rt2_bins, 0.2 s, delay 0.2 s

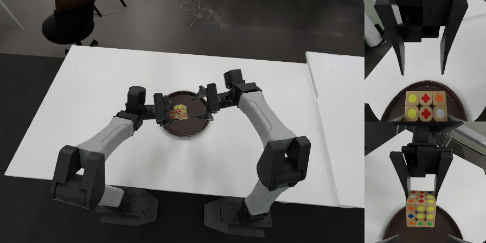R 378 -19 174, -5 90 -44, 91 22 35, 74. L 365 65 146, 31 -90 -31, -92 -19 -35, 52. Camera -22 20 820, 46 2 -89, 8 -100 2

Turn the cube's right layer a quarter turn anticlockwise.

0 128 124 129 124 135 113 154 137 125 125 139 139 126 213
